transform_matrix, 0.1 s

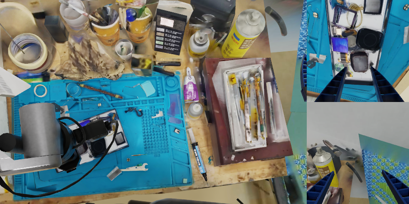R 439 -325 247, 94 25 -24, 26 -97 3, 102. L 206 244 42, 0 0 -100, -85 -52 0, 51. Camera 159 28 1027, 19 2 -98, 9 -100 0
right matrix: 0.225 0.259 0.939 0.439 0.087 -0.966 0.245 -0.325 0.970 0.026 -0.240 0.247; gripper: 0.102
left matrix: 0.524 -0.852 0.003 0.206 -0.852 -0.524 -0.003 0.244 0.004 -0.001 -1.000 0.042; gripper: 0.051

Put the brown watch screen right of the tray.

left matrix: 0.523 -0.852 -0.003 0.203 -0.852 -0.523 -0.001 0.244 -0.001 0.003 -1.000 0.028; gripper: 0.052
